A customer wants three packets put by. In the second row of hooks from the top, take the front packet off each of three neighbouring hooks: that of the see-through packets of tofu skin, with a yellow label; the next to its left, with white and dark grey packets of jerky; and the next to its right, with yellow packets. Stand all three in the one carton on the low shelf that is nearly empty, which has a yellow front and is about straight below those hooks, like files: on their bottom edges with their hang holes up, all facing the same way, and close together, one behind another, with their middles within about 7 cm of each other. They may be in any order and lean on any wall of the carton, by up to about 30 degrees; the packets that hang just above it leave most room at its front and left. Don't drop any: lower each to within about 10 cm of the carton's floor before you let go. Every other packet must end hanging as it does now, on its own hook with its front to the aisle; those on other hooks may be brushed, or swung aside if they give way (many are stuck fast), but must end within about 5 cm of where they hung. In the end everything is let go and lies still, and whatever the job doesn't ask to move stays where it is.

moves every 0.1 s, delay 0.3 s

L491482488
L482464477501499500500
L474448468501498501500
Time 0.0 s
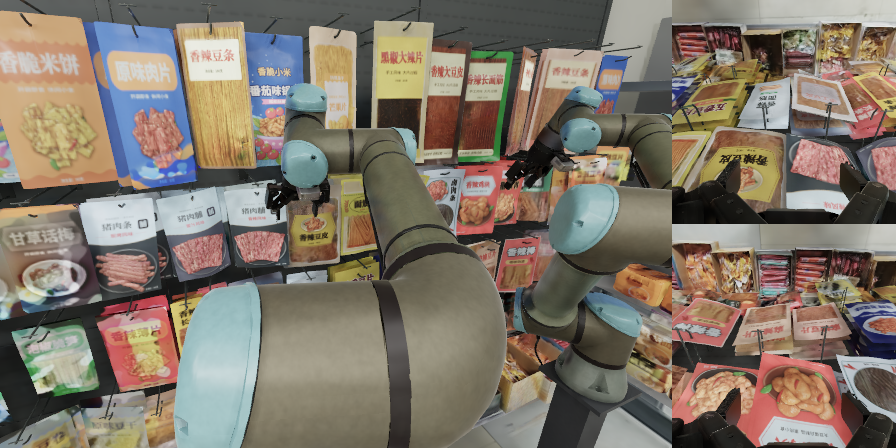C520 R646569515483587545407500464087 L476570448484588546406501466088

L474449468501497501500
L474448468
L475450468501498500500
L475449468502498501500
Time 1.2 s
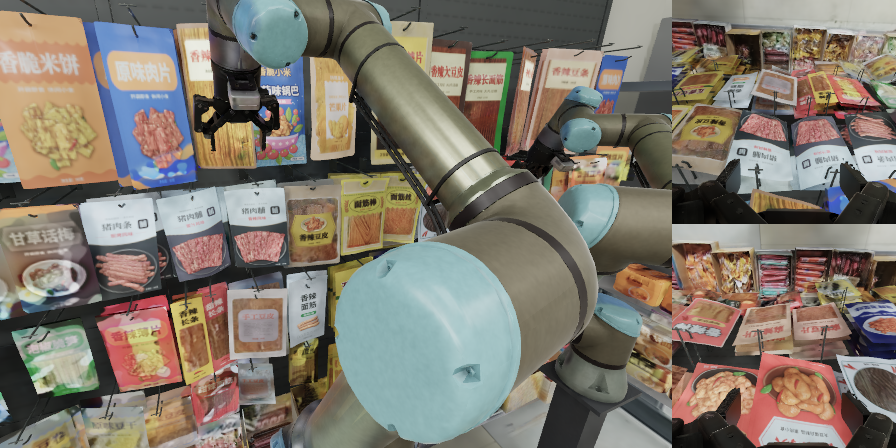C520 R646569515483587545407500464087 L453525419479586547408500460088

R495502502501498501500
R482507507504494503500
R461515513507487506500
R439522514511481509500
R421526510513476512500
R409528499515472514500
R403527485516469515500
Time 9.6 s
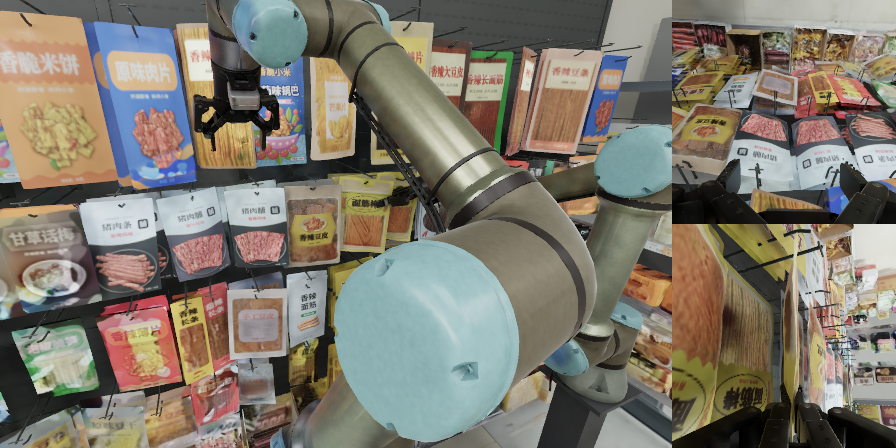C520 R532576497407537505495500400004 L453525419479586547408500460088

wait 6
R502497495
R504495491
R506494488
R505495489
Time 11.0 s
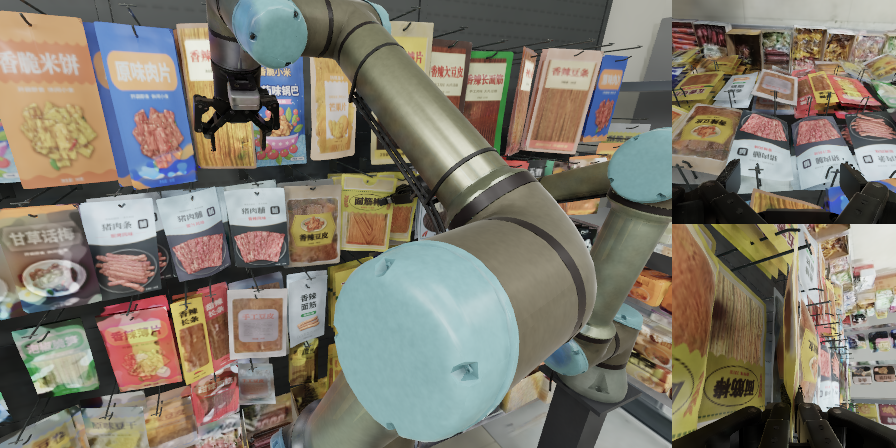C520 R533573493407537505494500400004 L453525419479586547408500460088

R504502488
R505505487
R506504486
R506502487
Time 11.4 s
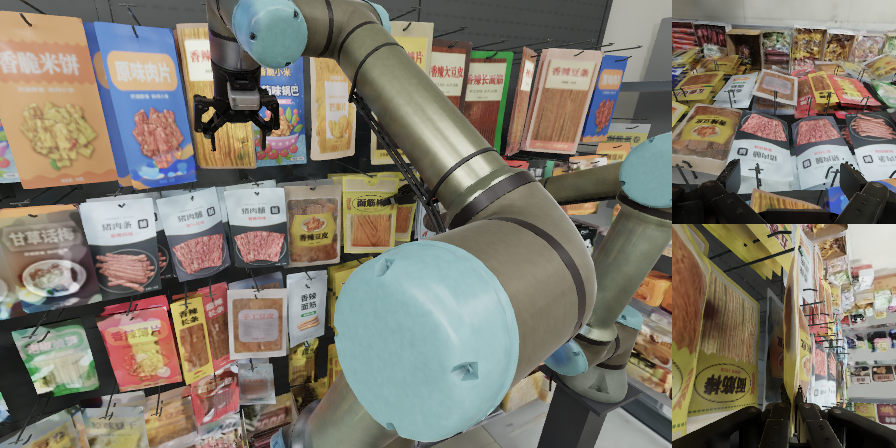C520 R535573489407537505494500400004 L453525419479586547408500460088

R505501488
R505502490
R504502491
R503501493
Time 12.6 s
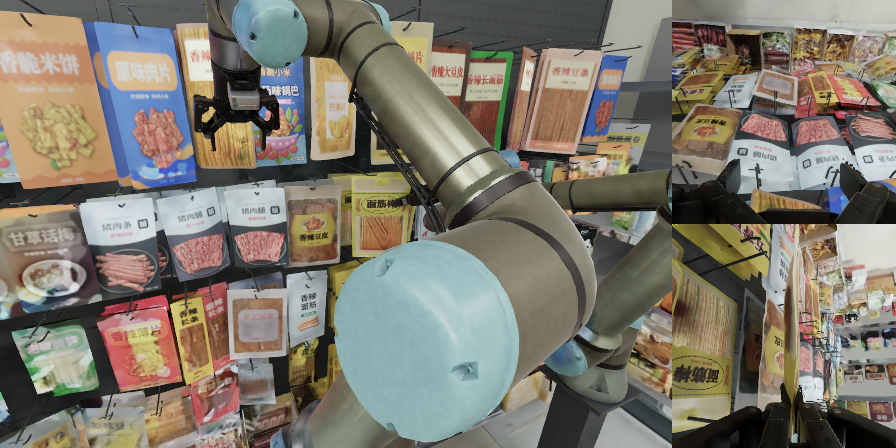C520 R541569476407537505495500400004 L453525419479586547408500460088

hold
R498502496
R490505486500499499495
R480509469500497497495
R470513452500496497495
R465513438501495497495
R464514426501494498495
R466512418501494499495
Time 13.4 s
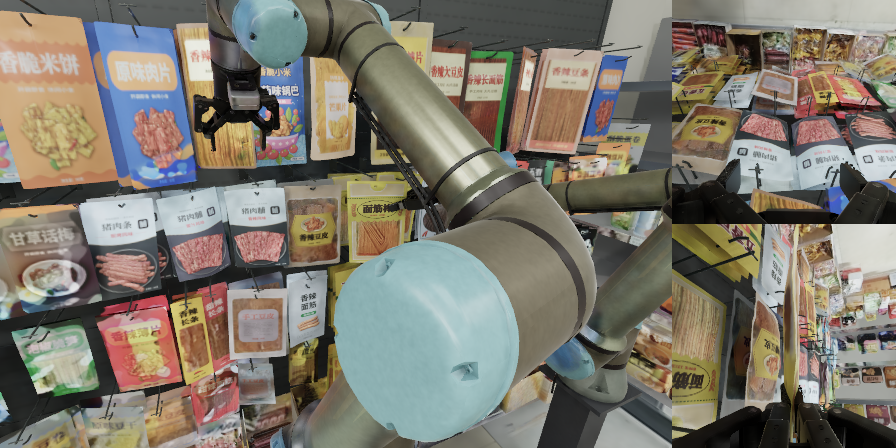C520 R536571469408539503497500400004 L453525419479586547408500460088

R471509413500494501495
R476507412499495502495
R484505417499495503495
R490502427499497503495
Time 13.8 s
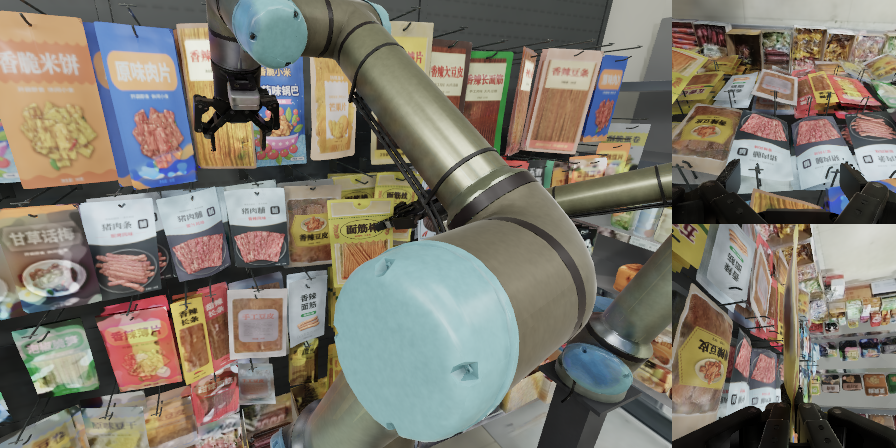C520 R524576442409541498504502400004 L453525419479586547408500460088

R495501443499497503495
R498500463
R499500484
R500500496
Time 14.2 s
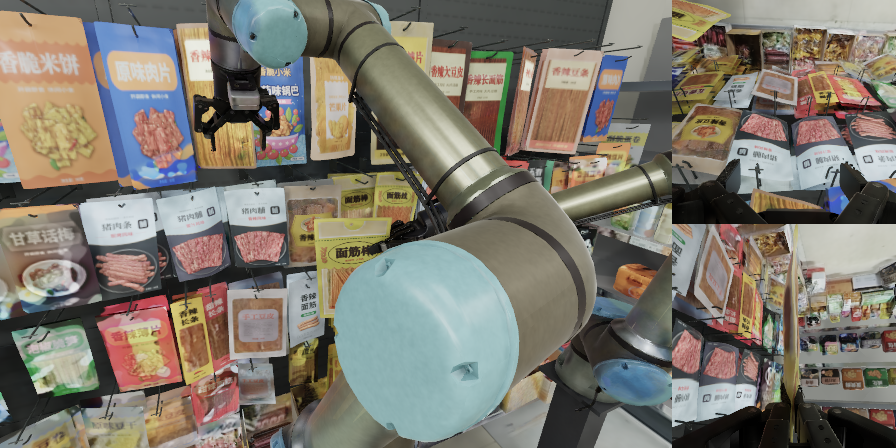C520 R519577414408538492509501400004 L453525419479586547408500460088

hold
hold
hold
R498500501
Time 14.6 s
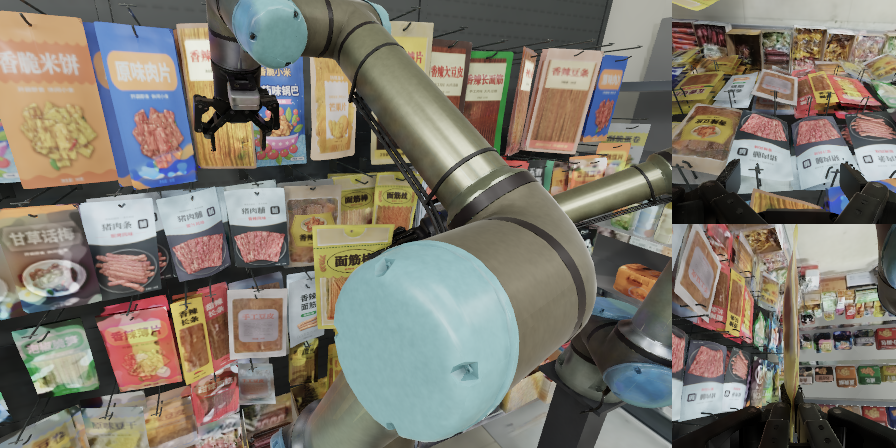C520 R518578407407537491510500401004 L453525419479586547408500460088

R493503504500501500495
R486508508501503500495
R477514513501504500495
R470520516502505501495
R464526520503506501495
R459533521504508500495
R456540523504508500495
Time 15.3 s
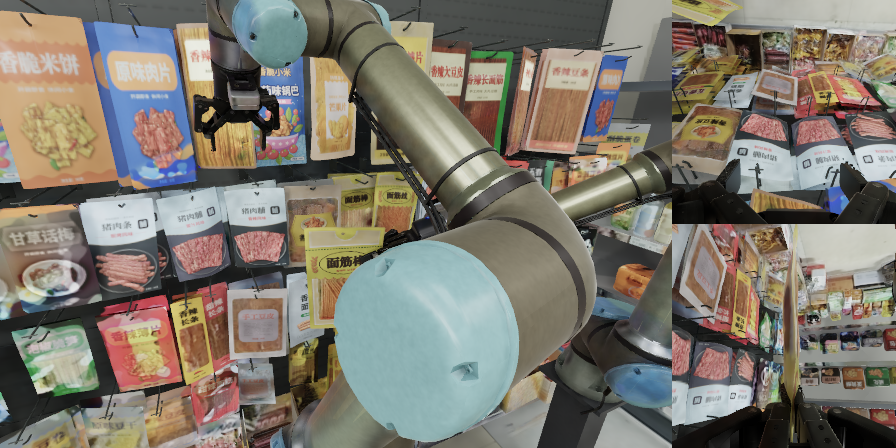C520 R513581410407537494507501400004 L453525419479586547408500460088

R454549523504509500495
R454558524504510501495
R456566522504511501495
R460575520504511501495
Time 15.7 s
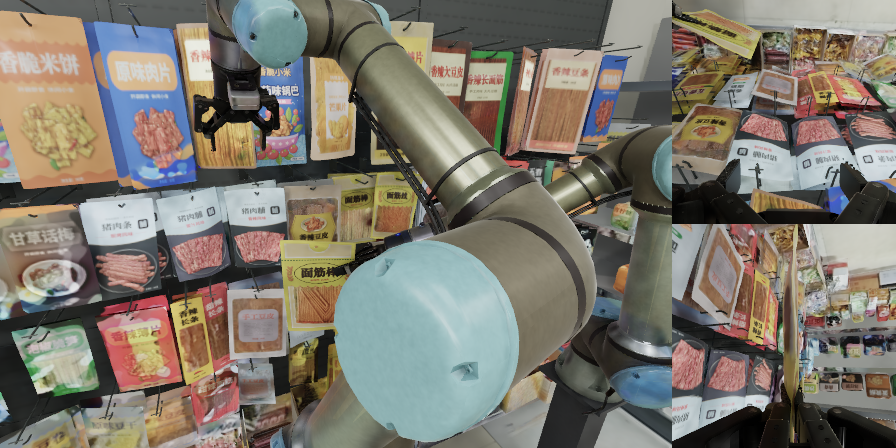C520 R496595419407536506496507400004 L453525419479586547408500460088

R466583518504512501495
R473590515504512502496
R482595513504512502496
R492600510504512502496
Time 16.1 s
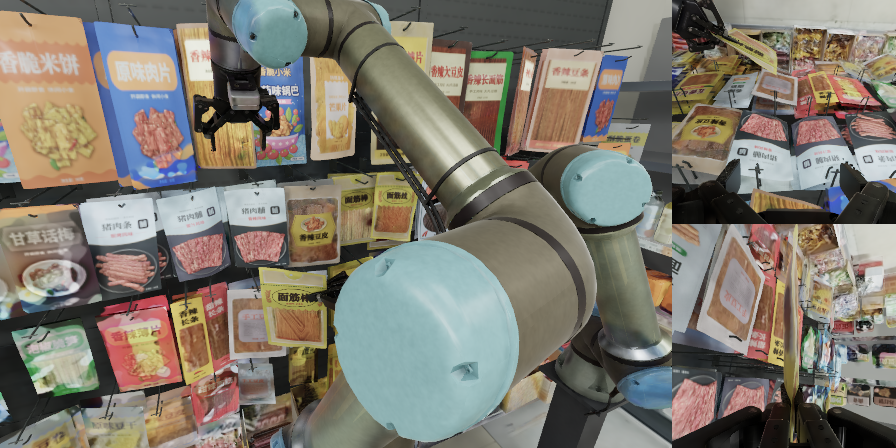C520 R481621427408534521482512402004 L453525419479586547408500460088

R503603508504513502496
R515605506504513502496
R526604504504512502496
R536602503504512503496
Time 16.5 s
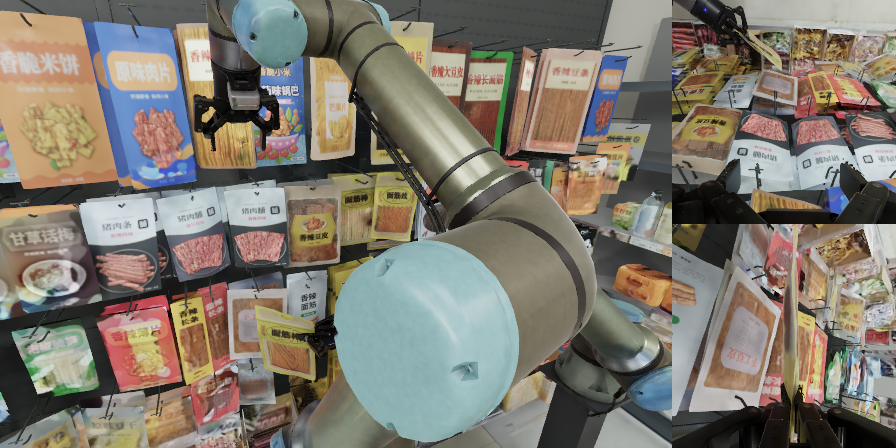C520 R477655431412529537466516407004 L453525419479586547408500460088

R545597501503511503496
R553592501503511503496
R558584501502510502496
R560576502503510502496
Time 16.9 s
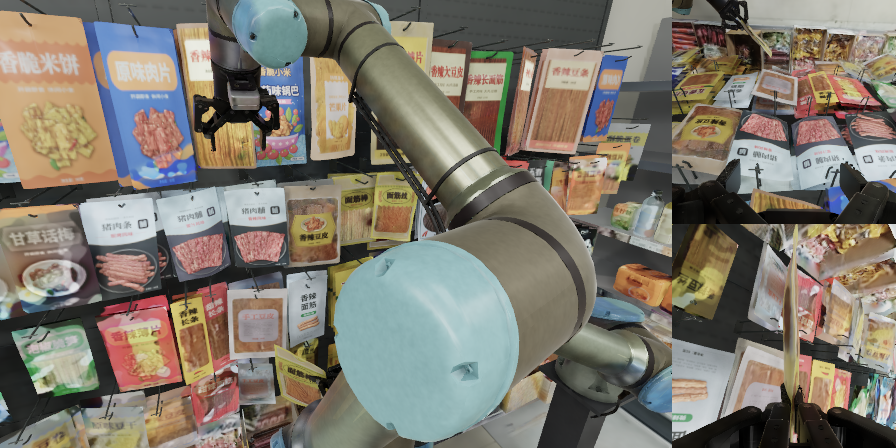C520 R486687433417525550454518413004 L453525419479586547408500460088

R560567502502508502496
R557557502502507502496
R552548502501506502496
R544537501501505501496
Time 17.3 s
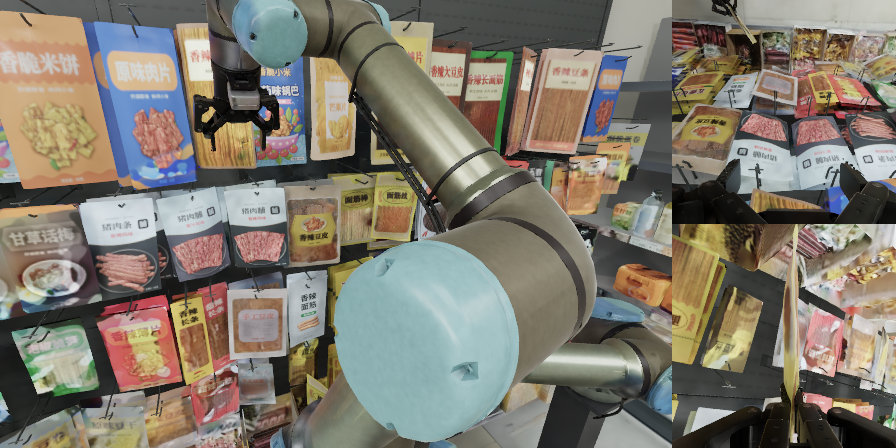C520 R507717434423520561442519421004 L453525419479586547408500460088

R534527501501504501496
R521516500
R509507500
R503502500
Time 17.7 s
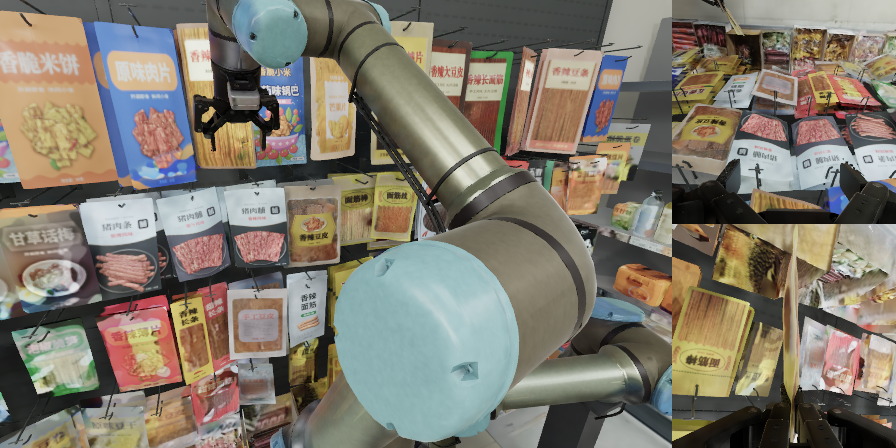C520 R526734434428518567436519426004 L453525419479586547408500460088

hold
hold
hold
hold
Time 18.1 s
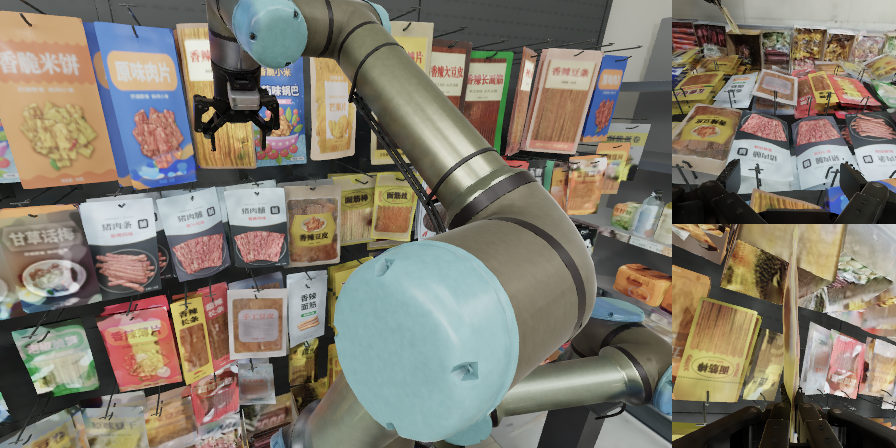C520 R528736435428517568435519426004 L453525419479586547408500460088

R496503503500501500496
R482509511500504500496
R464516524500507500496
R448520537500510500496
R440519547500512500496
R436514553500513500496
R439508555500513500496
R446502552500512500496
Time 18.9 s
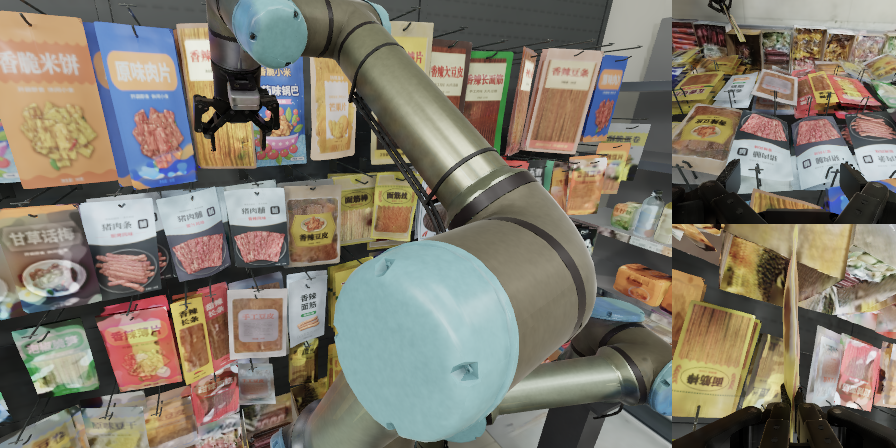C520 R515741444434517574429519432004 L453525419479586547408500460088

R459498543500510500496
R475496528500506500496
R489498513
R498500503
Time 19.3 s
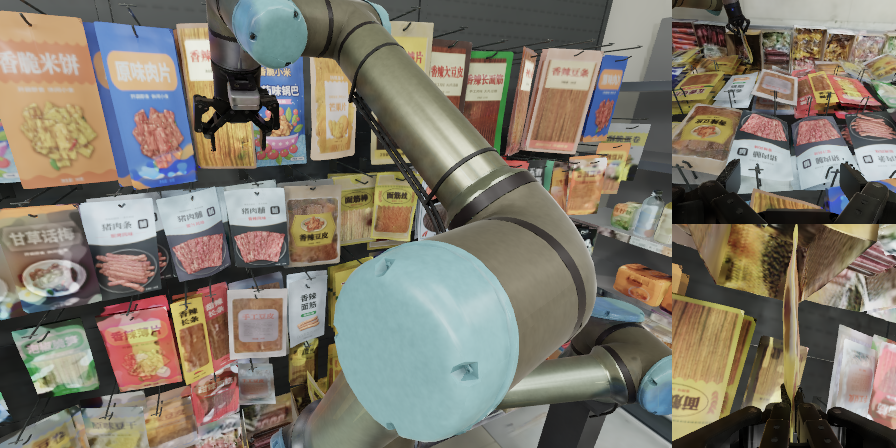C520 R493744462447517583419519444004 L453525419479586547408500460088

hold
hold
hold
hold
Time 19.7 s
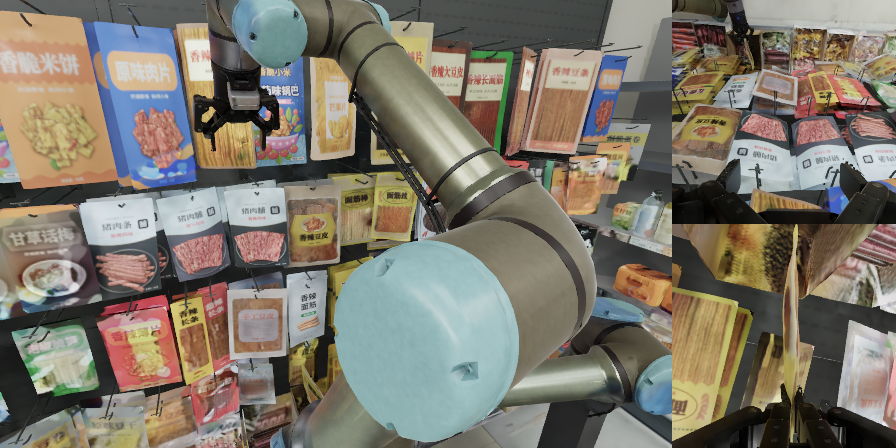C520 R489743467450517585417519447004 L453525419479586547408500460088

R497505501499500499496
R491520504497500498496
R484540508494501496496
R480559511492501495496
R480570512490502493496
R484574512489502493496
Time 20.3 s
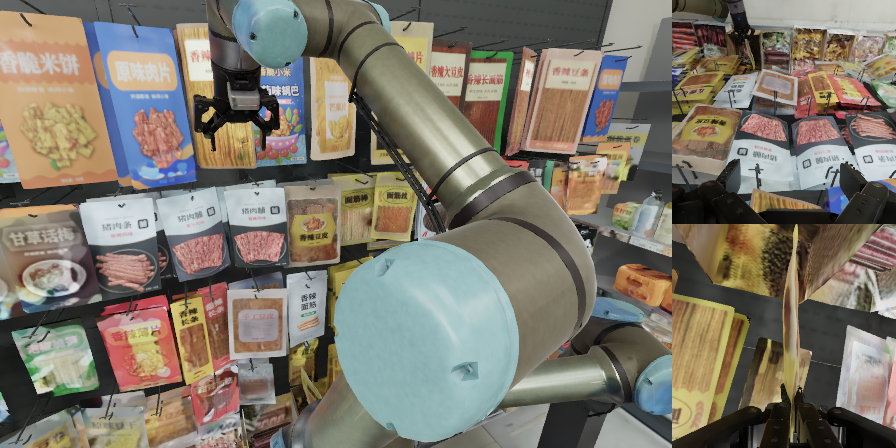C520 R486750468450521584418519447004 L453525419479586547408500460088

R490570511489503492496
R496562510490503493496
R500549508491503494496
R501531504494502497495
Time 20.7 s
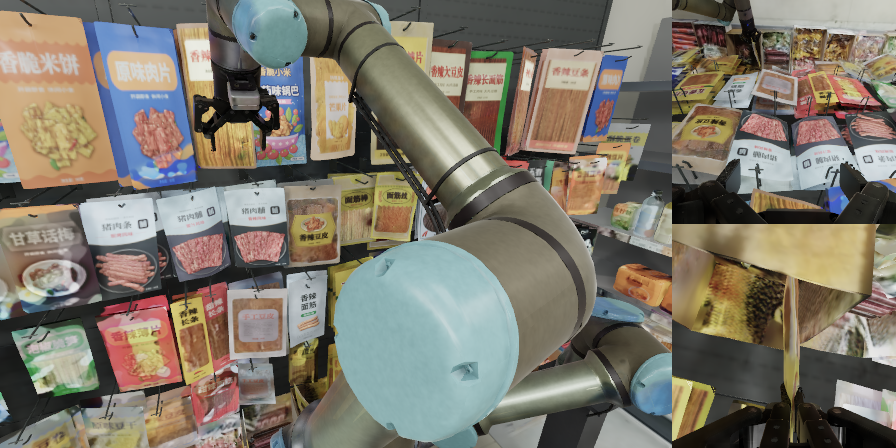C520 R480775473455536582418520446004 L453525419479586547408500460088

R501514502497501499495
R500503500
hold
hold
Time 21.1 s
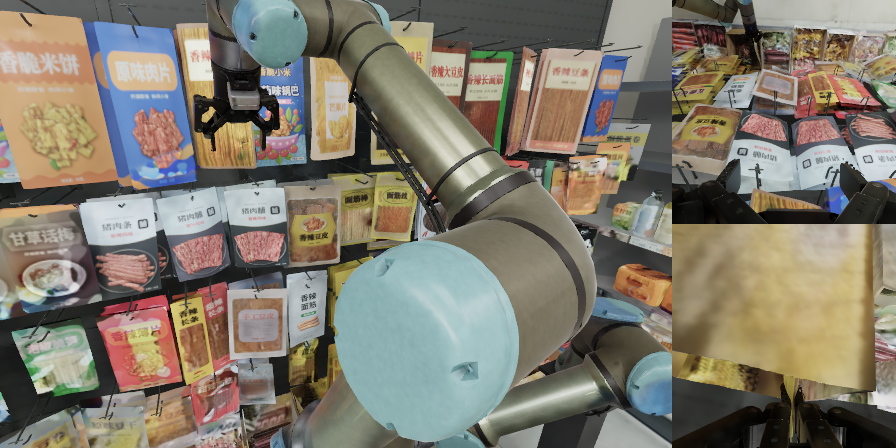C520 R480788475459545580418520447004 L453525419479586547408500460088

hold
hold
R499500500500500499514
R499500500500500499513
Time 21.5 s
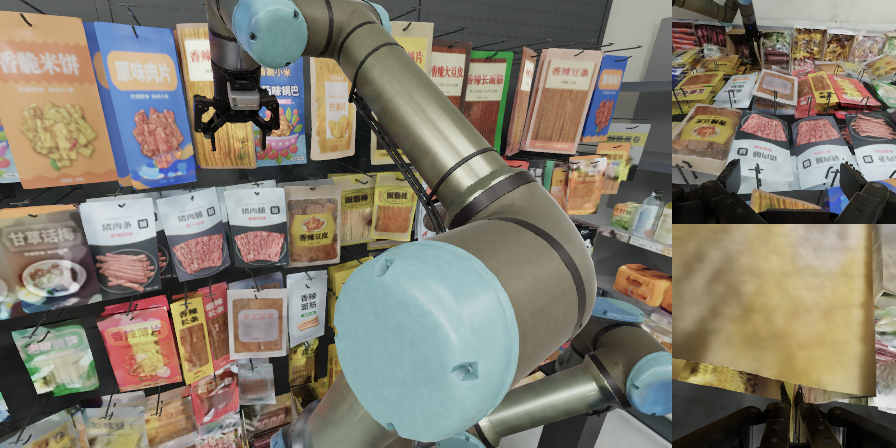C520 R480788474459545580417519447004 L453525419479586547408500460088

R499500500500500500513
R499498500
hold
hold
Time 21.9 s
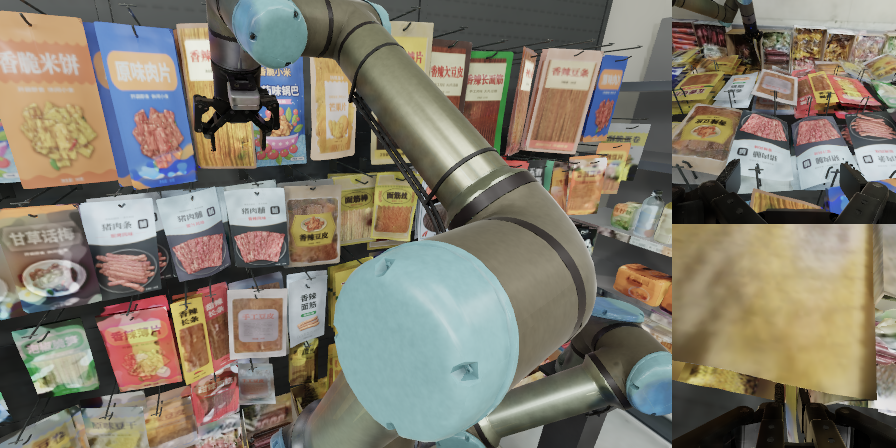C520 R480788474460545580418520447016 L453525419479586547408500460088

R498499501
R498499501
R500500500
R503503500
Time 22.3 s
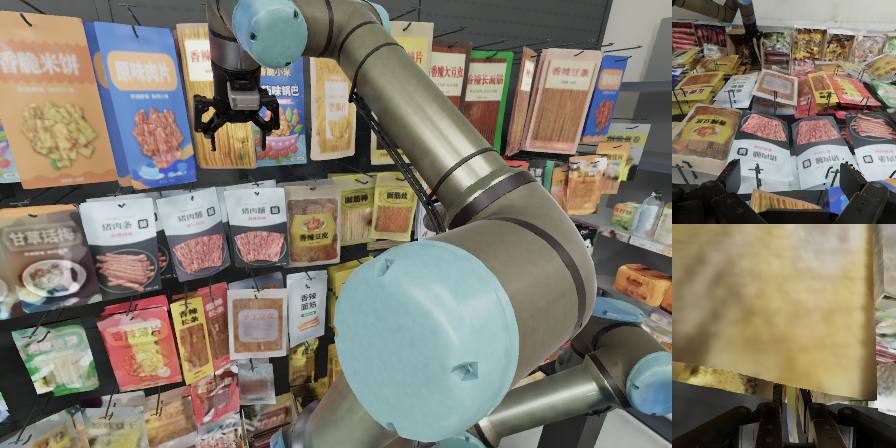C520 R480788474459545580418520447017 L453525419479586547408500460088

hold
R502490491
R508484481
R511477473
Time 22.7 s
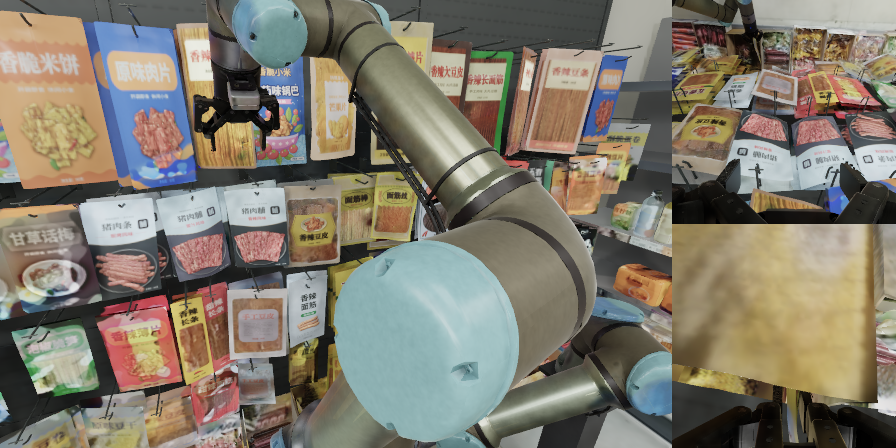C520 R480788475459545580417519447017 L453525419479586547408500460088

R510475474
R511476474
R511476475
R513467475499497504500
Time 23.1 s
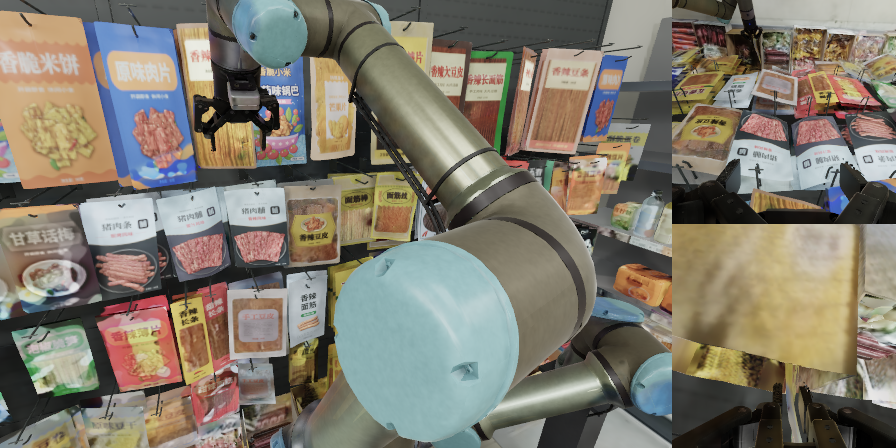C520 R484782467459545580418520447017 L453525419479586547408500460088

R515458476498494508500
R516448477498492511506
R515447478498491511506
R516447478498491511509
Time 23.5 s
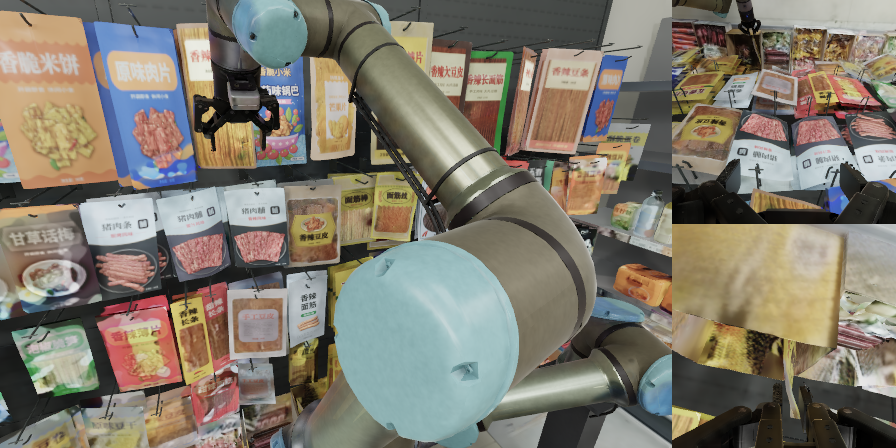C520 R489771458455544578419516444017 L453525419479586547408500460088

R517447478497490512500
R510466485498494508500
R504484493499497504500
hold
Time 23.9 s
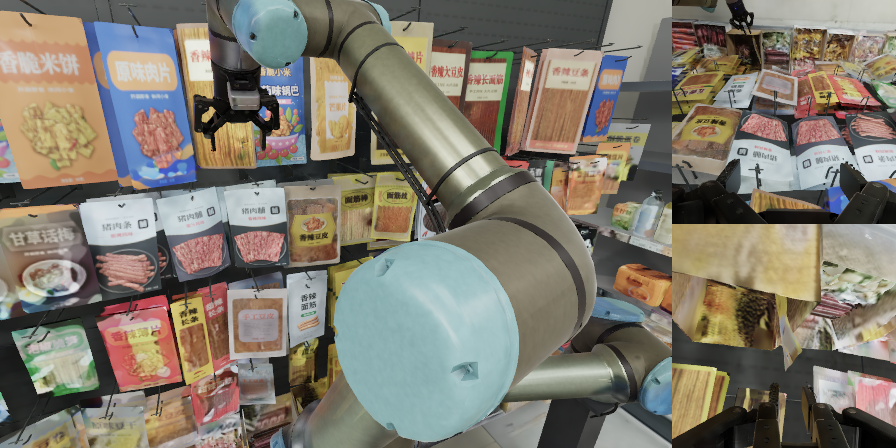C520 R495753451441539571424503435026 L453525419479586547408500460088

hold
hold
R506478502500498500500
R512456504500495500500
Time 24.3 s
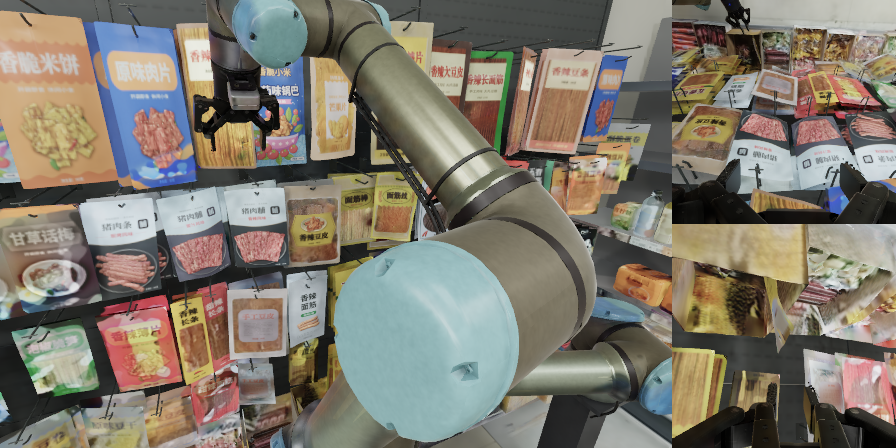C520 R496749449438537569426500433026 L453525419479586547408500460088

R515437507501492500500
R513436507501492501500
R513437507501492501505
R514436506500493501505
R514436507500492501506
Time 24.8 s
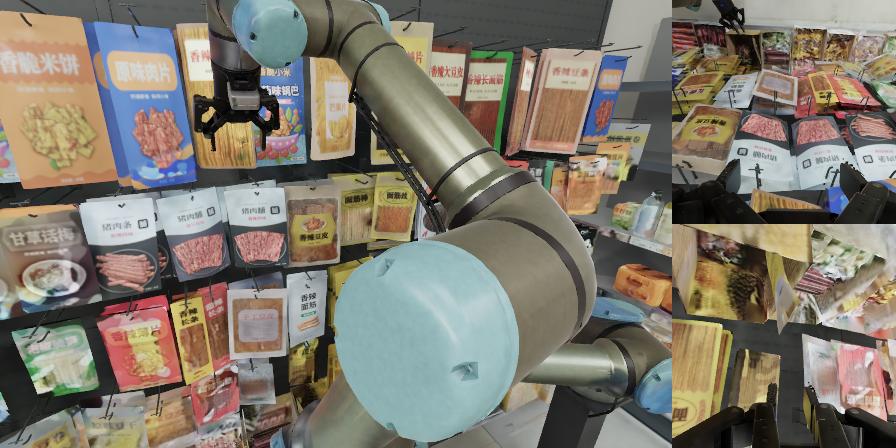C520 R501731451433537564431500428026 L453525419479586547408500460088

R514436506500492501500
R514437507501492501500
R514437506501493501500
R514437507501493501500
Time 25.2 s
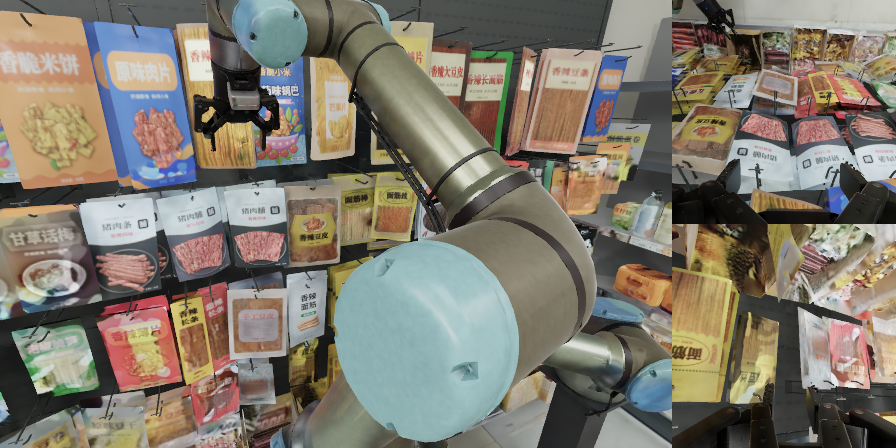C520 R505712452427536558437499422031 L453525419479586547408500460088

R514436506501492501500
R514436507501492501505
R514436506500492501505
R514437507500493501507
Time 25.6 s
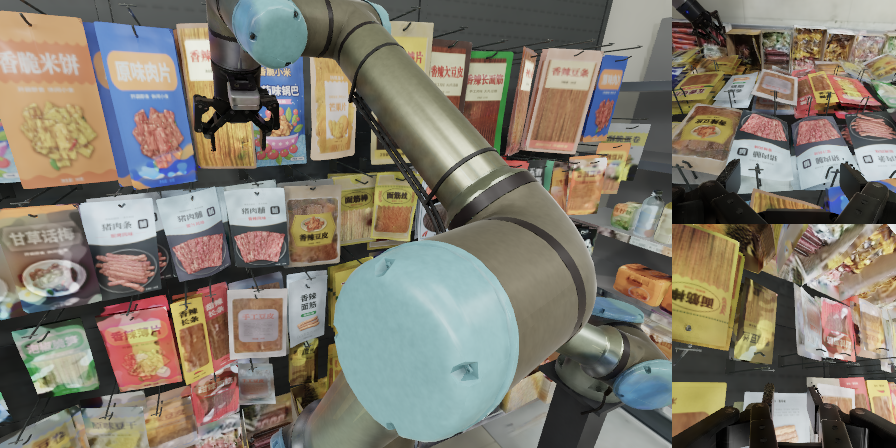C520 R511687455421535550446500416032 L453525419479586547408500460088

R515437506500492500500
R514437507501492501500
R514437507501492501500
R511437509501493501500
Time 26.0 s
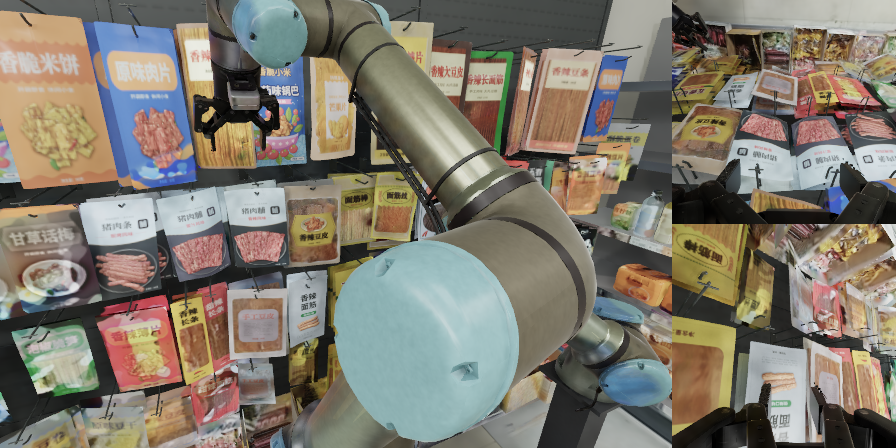C520 R515667457417534544453499412038 L453525419479586547408500460088

R510437510501492500500
R507436513501493501500
R505437514500493501500
R502437517500495501500
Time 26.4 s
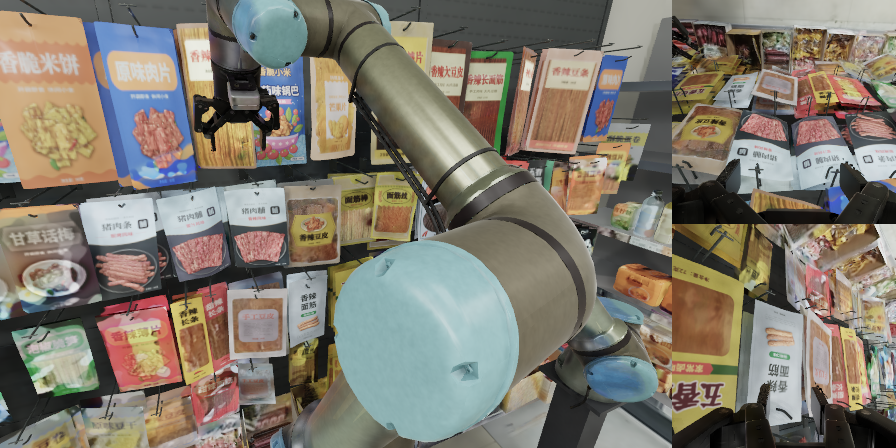C520 R520642460412533535463500407039 L453525419479586547408500460088

R500438518500496500500
R496439521
R494439521500498500500
R492440523500497500500
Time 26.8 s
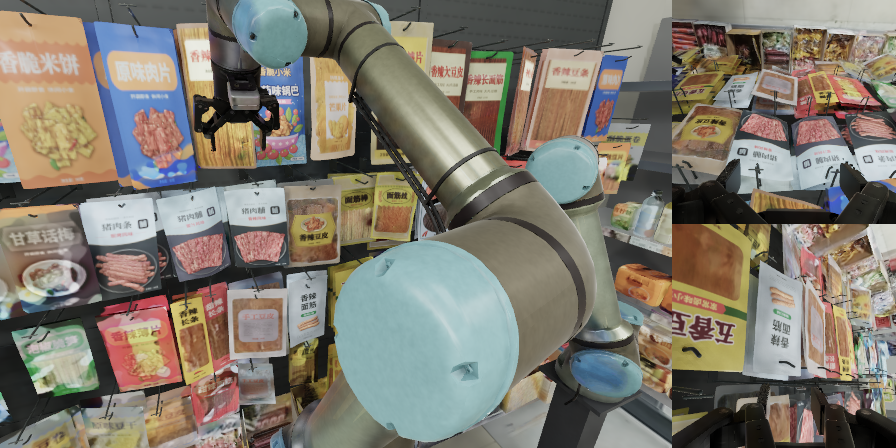C520 R521620466410533528470500405039 L453525419479586547408500460088

R491440524500497500500
R490441525501497500500
R490441525
R490441525501497500500
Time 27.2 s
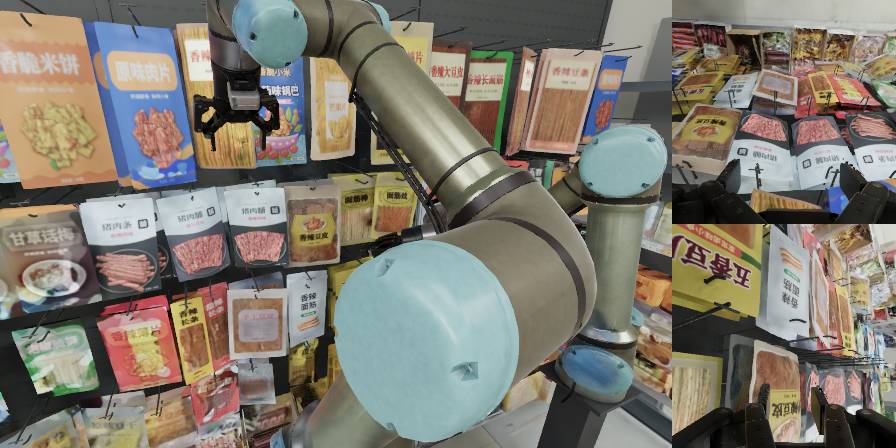C520 R519601473409533526473499404039 L453525419479586547408500460088

R489441525
R493462516
R497483506
hold
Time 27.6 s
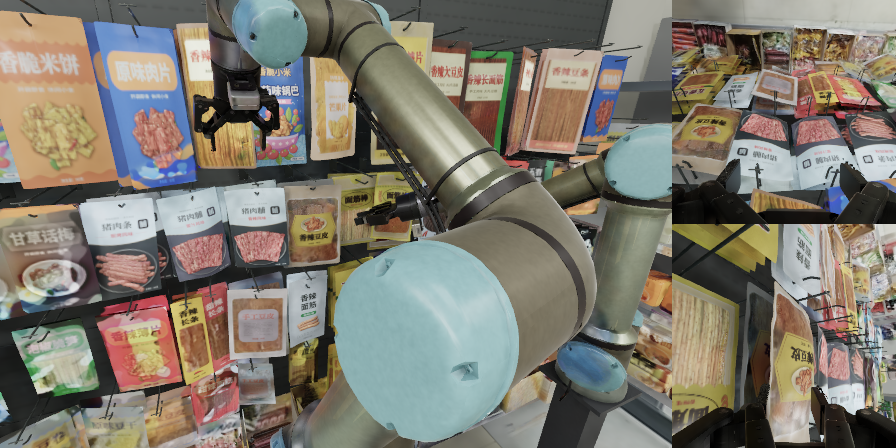C520 R515577483408533522476500403039 L453525419479586547408500460088

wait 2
R495502502
R490503504
R485505505
R488504504
R488505504
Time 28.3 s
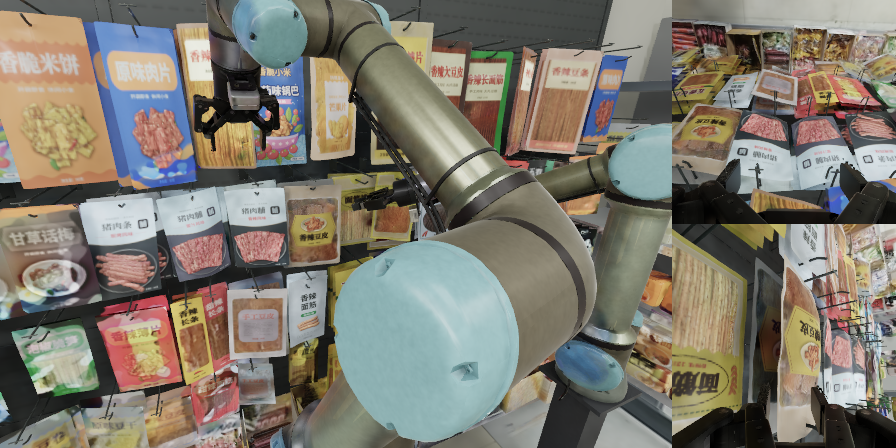C520 R513573485408533522476500403039 L453525419479586547408500460088

R487505505
R484506505
R488504504
R488504504
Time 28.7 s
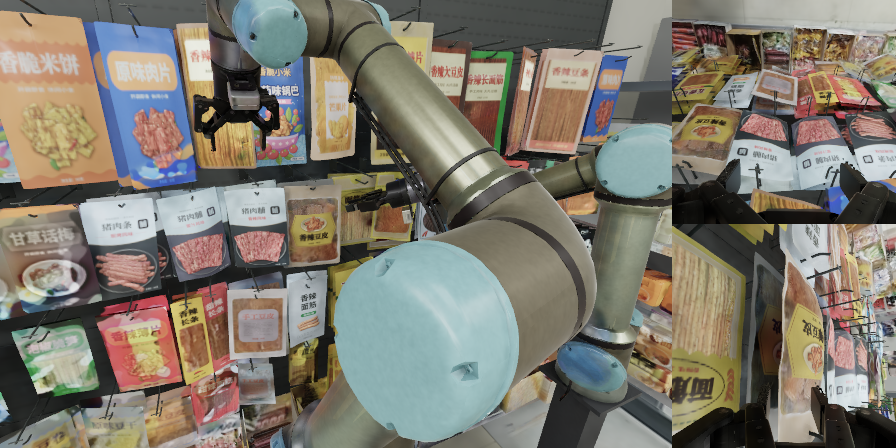C520 R508575486408533522476500403039 L453525419479586547408500460088

R488504504
R486505505
R488505504
R489504503499498500500
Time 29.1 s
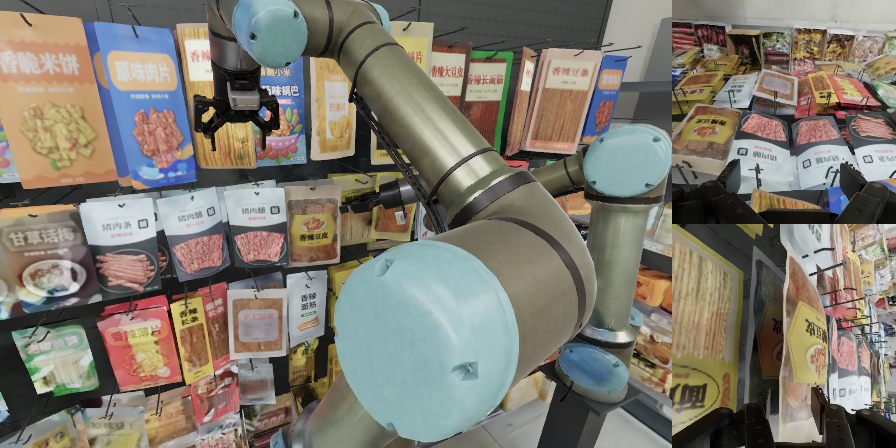C520 R504576488408533522476501403039 L453525419479586547408500460088

R489504501
R490503500500497500500
R491504500
R492503500500498500500
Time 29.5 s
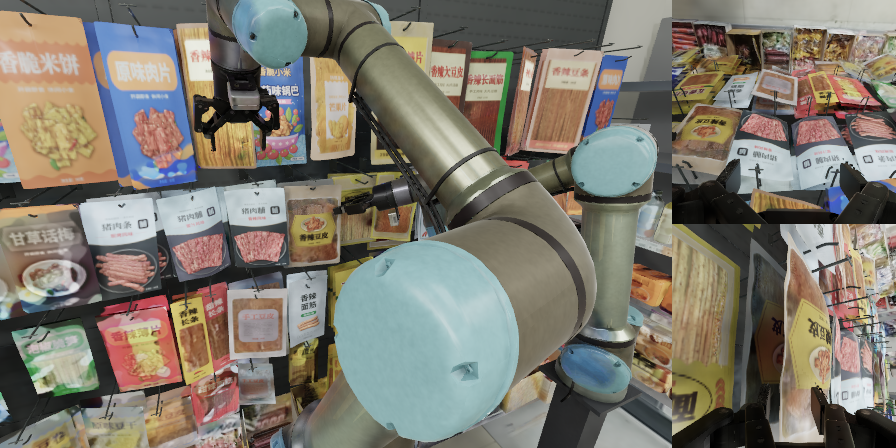C520 R500578489408533521477500403039 L453525419479586547408500460088

R494502498499496500486
R495501496499494500486
R497501495500493500486
R496502496500493500500
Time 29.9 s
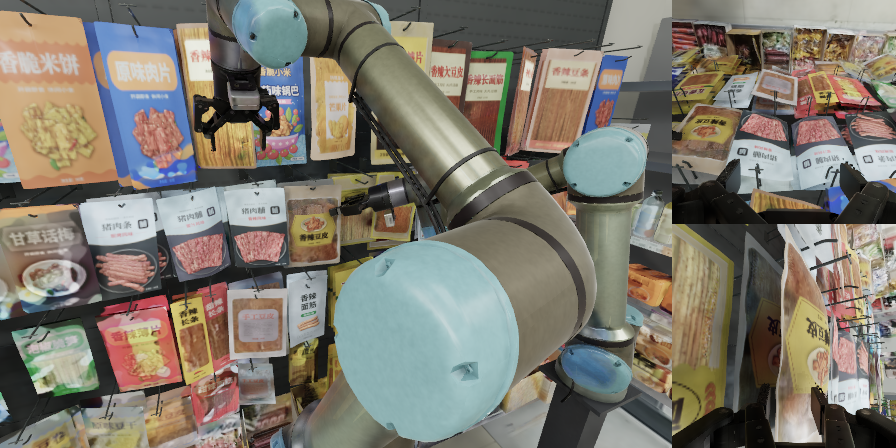C520 R496579488407533518481500402039 L453525419479586547408500460088

R498502497500494500500
R498501498500495500488
R498501497500496500488
R498501497500496500488
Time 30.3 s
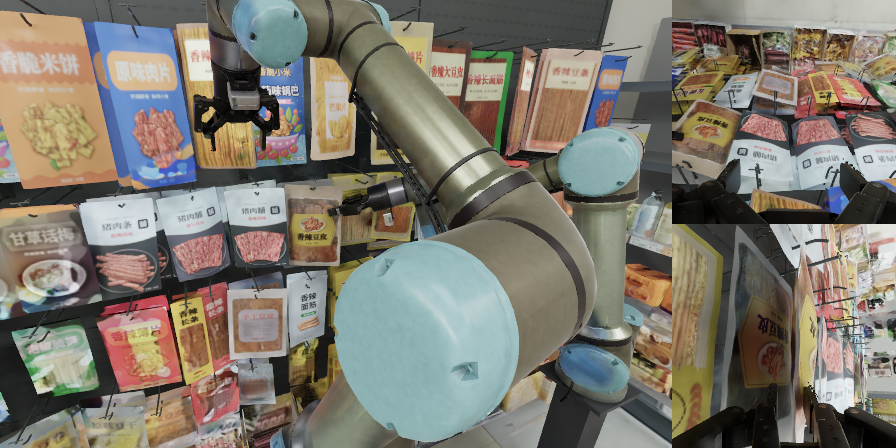C520 R495579486406533510489500401025 L453525419479586547408500460088

R498501497500496500500
R499501498500497500500
R499501499500497500500
R499501498500497499500
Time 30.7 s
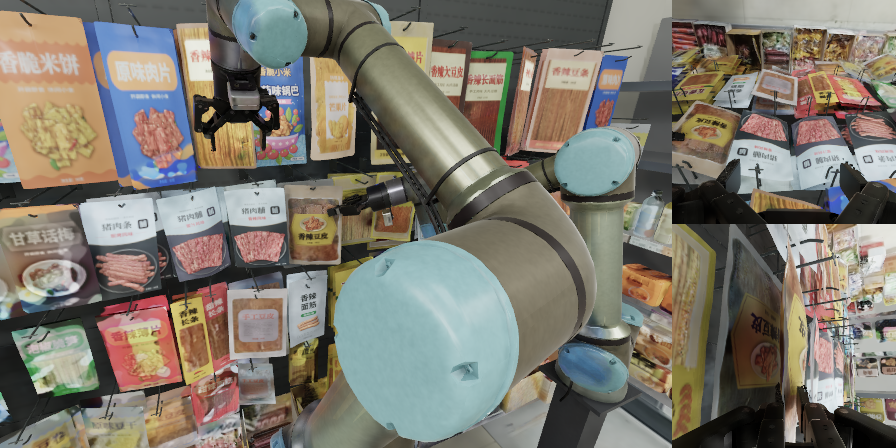C520 R495579485406532505494500400013 L453525419479586547408500460088

R498501498500497499500
R498501498500497500500
R499500499500498500487
R500501501500499500487
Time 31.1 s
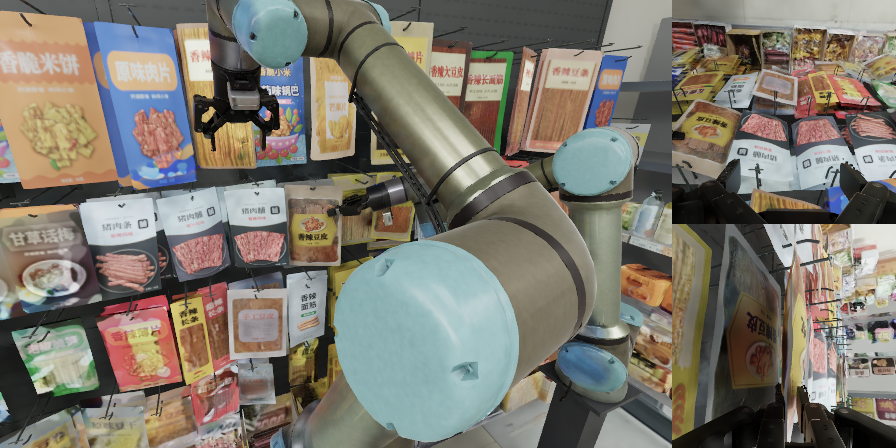C520 R495579484406533502498500400013 L453525419479586547408500460088

R500500501500500500487
R500499501500500500493
R500500500500500500494
R500501500499500500494
